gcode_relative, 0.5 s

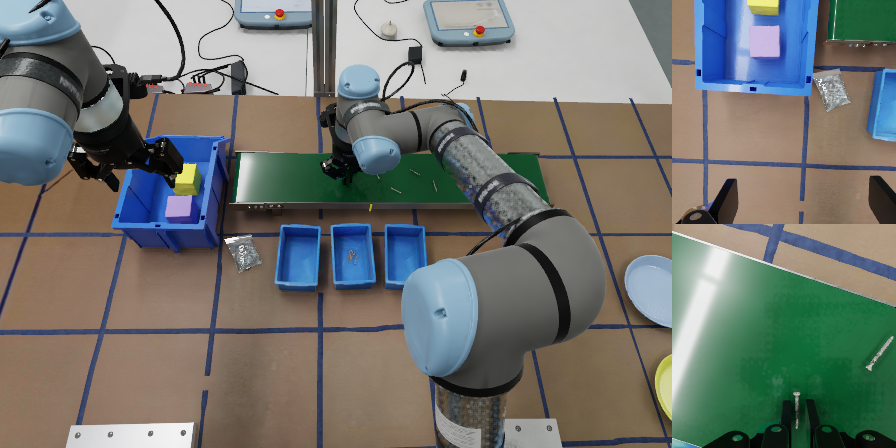R 663 -71 20, 0 0 -100, 32 -95 0, 13. L 461 277 306, 1 -1 -100, 6 -100 1, 88. Camera 77 -17 915, 46 -3 -89, -1 -100 2

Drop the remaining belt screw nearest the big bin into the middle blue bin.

T1 G91 G1 X-0.1 Y0.0 Z-3.7 A0.0 B0.0 C0.0 S13.1
